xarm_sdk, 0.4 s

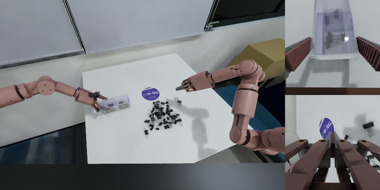R 569 -212 132, 38 55 -74, -40 -62 -67, 0. L 521 220 41, 18 -63 -75, -96 -27 0, 77. Base. Camera 59 0 658, 66 0 -75, 0 -100 -1
right.set_servo_cartesian([569.0, -211.9, 131.9, -137.7, -0.9, -33.7])
right.set_gripper_position(0)
left.set_servo_cartesian([521.5, 220.2, 40.6, -179.7, -41.2, -74.4])
left.set_gripper_position(803)
base.move(0.0, 0.0, 0.0)

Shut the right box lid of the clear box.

right.set_servo_cartesian([569.1, -211.8, 131.9, -137.7, -0.9, -33.7])
left.set_servo_cartesian([510.9, 255.1, 84.6, -180.1, -41.2, -73.9])
left.set_gripper_position(809)
